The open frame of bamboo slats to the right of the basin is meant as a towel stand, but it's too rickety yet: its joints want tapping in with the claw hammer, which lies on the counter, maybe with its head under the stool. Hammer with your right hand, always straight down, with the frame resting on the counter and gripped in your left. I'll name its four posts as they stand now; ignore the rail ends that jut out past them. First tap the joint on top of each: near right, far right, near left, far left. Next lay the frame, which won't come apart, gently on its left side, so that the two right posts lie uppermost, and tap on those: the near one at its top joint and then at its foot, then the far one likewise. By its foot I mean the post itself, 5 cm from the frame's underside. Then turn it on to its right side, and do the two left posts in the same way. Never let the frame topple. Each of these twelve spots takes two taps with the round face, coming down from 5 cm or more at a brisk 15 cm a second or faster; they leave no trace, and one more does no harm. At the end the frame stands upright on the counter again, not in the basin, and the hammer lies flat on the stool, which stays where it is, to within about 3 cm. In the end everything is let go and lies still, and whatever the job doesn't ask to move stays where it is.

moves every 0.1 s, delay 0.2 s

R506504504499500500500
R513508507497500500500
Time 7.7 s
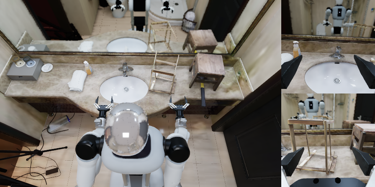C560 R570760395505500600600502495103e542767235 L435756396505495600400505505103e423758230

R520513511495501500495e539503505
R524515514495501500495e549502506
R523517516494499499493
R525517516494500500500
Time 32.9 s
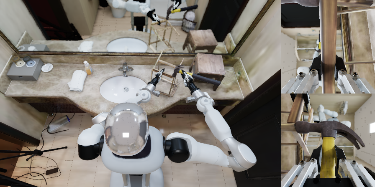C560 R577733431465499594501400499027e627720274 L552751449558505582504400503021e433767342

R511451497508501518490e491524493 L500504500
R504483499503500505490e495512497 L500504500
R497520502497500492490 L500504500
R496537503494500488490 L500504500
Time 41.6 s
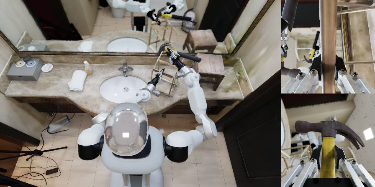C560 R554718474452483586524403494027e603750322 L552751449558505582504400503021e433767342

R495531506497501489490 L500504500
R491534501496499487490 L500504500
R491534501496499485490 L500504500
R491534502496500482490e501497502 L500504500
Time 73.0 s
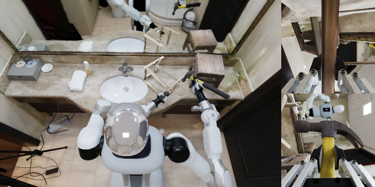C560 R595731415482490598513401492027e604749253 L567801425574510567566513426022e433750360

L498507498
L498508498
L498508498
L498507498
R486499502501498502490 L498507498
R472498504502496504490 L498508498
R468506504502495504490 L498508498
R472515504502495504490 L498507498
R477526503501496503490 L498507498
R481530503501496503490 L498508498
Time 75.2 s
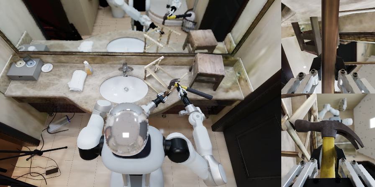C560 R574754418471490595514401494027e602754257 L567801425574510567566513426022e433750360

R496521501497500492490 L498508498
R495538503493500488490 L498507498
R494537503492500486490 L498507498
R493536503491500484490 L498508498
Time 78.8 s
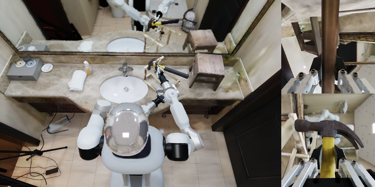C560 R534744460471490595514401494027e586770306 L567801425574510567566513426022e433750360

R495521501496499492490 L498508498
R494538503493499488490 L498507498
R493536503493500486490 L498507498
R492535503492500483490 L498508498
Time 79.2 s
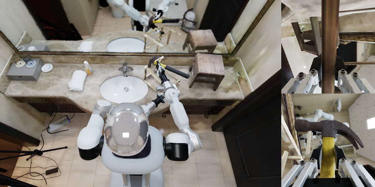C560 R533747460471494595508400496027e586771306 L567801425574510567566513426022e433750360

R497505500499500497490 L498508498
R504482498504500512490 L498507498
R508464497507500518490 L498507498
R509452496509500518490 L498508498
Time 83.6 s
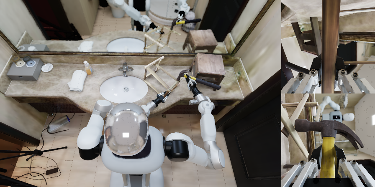C560 R595754439471490595514401495027e607756279 L567801425574510567566513426022e433750360

R498519502497500492490e507492499 L499508498
R496534503494500489490e509490500 L499507497
R497533503493501486490 L498507497
R495532503492501484490 L498508497
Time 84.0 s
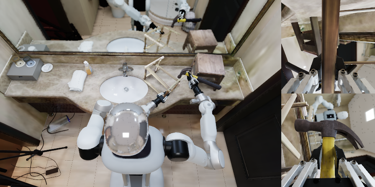C560 R595755439470492595510401495027e607756279 L567801425574510567566513426022e433750360

R499503500499500498490 L499508497
R505484497504499512490 L499507497
R509465496507500517490 L499507497
R513448497509501517490 L499507497
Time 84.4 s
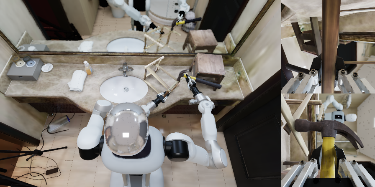C560 R593758439469495595508400497027e608754279 L567801425574510567566513426022e433750360

R496463508506501510490 L499507497
R481486520502501503490 L499507497
R476494521 L499507497
R477492522 L499507497
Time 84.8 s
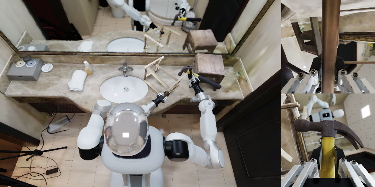C560 R593746442473484595522403490027e606758282 L567801425574510567566513426022e433750360

R476491525 L499507497
R478493522 L499507497
R479493522 L499507497
R477495525 L499507497
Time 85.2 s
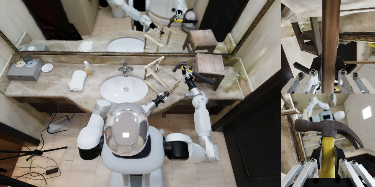C560 R583745451472484595523403490027e602761290 L567801425574510567566513426022e433750360

R478495522 L499507497
R478495522 L499507497
R477496525 L499507497
R478496522 L499507497
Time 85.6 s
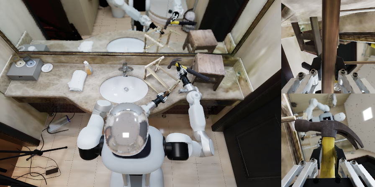C560 R574744460473484595522403490027e597764299 L567801425574510567566513426022e433750360

R478496523 L499507497
R478498525 L499507497
R478498522 L499507497
R478498522 L499507497
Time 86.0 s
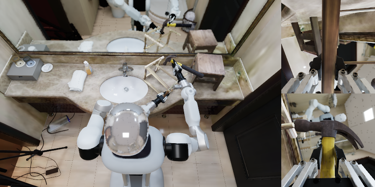C560 R564745469473484595522403490027e592766308 L567801425574510567566513426022e433750360

R477498525 L499507497
R477497522 L499507497
R486510513499500495490 L499507497
R494526507496500490490 L499507497
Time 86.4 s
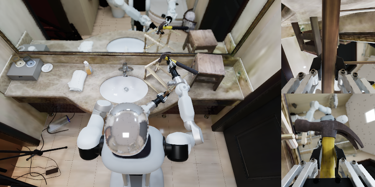C560 R555745477472484595522403490027e587766316 L567801425574510567566513426022e433750360

R498533504494500489490 L499507497
R497532504493500486490 L499507497
R495531504492500483490 L499507497
R501502501499501497490 L499507497
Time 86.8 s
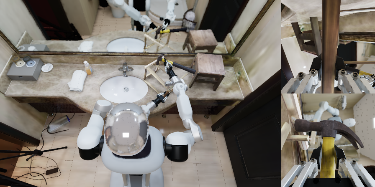C560 R552758479470496595505400498027e587766318 L567801425574510567566513426022e433750360

R507482498505501511490 L499507497
R510463496508501518490 L499507497
R511449497509500519490 L499507497
R505480499504500505490 L499507497
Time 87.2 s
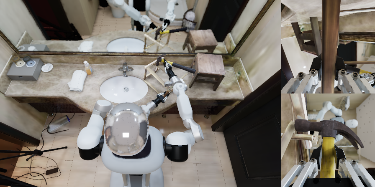C560 R553753479471491595513401494027e587765319 L567801425574510567566513426022e433750360

R499517502497501492490 L499507497
R496535503494500489490 L499507497
R496533503493500486490 L499507497
R495532504492500483490 L499507497
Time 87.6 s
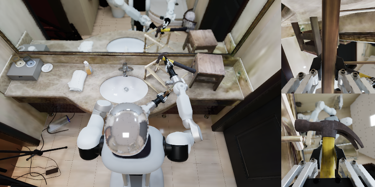C560 R552757479470494595508400496027e587765319 L567801425574510567566513426022e433750360

R500500501500500498490 L499507497
R506482498505501512490 L499507497
R510463496508501517490 L499507497
R510449496509500518490 L499507497
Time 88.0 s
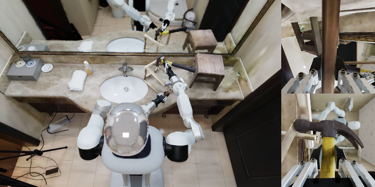C560 R552757479470495595507400497027e587765319 L567801425574510567566513426022e433750360

R507464498506500511490 L499507497
R503487499502501503490 L499507497
L499507497
R500498500 L499507497
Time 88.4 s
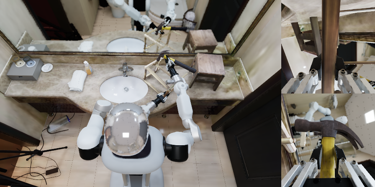C560 R554745478472483595522403489027e585767319 L567801425574510567566513426022e433750360

R501497500 L499507497
R501497500 L499507497
R501497500 L499507497
L499507497
L499507497
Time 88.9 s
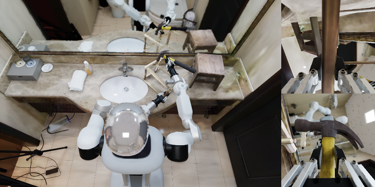C560 R554745478473483595522403489027e585767318 L567801425574510567566513426022e433750360

L499507497
R509500498498502504490 L499507497
R517501495496505508490 L499507497
R527502490495508511490 L499507497
R529504487493508514490 L499507497
R532504486493509515490 L499507497e497508493
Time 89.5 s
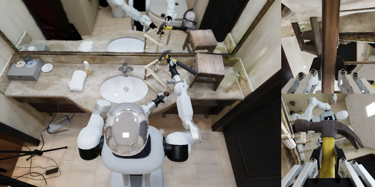C560 R561744477481486597532405492027e584768315 L567801425574510567566513426022e433750360

R532503487493509514490 L499507497e496509492
R531503487493509514490 L499507497
R532502488493509514490 L499507497
R532502489493509515490 L499507497
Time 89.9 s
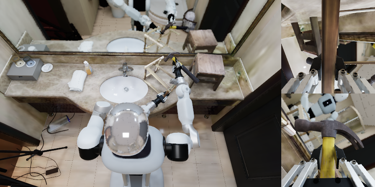C560 R575746472497495600551414497027e582771310 L567801425574510567566513426022e432752359

R532501490493510514490 L499507497
R531501492493510514490 L499507497
R531500494493509514490 L499507497e497507494
R532499497494509514490 L499507497e497508493
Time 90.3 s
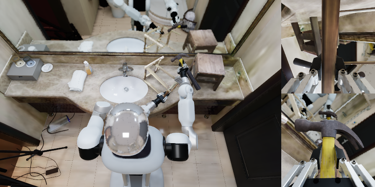C560 R591748468513510599570428498027e579773311 L567801425574510567566513426022e432753358

R533497499494509514490 L499507498
R532499502494509515490 L499494498498500501490
R533499505494509514490e489494529 L499481497497500500490
R528499507494508512490e488492530 L502467498496500497490
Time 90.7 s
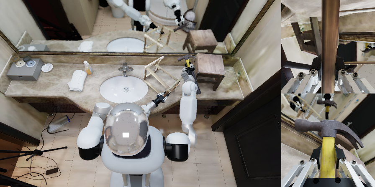C560 R603749467522523595582443494027e577772316 L567802425573511567566513426022e430753357

R525498508495507512490 L505456500496500494490
R521498508496506510490 L506456501496500494490e491496501
R522499509496506509490 L505455501494499492490e492499499
R522500511495506510490 L505453502491498490490
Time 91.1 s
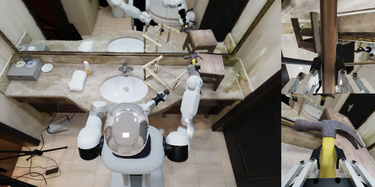C560 R614749469528535589589457489027e572768328 L567791425573514567567504426021e426751358

R517499511496505511490e462481545 L505459501493499491490
R517497513497506511490 L504456504494499490490
R520498516496506512490 L502454506491499489490
R514498514497504510490 L502459505494499491490
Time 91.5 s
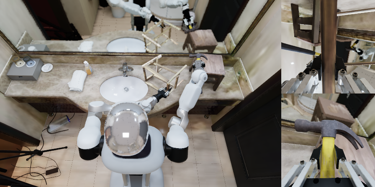C560 R626750473532548582593469482027e560759345 L567777425573515567568482429021e424750358

R516497515497505510490 L502457505494499490490
R520501517494507512490 L500457507490498488490
R511497515497504509490 L500463506495499491490
R509494519498503510490 L500466505494499491490
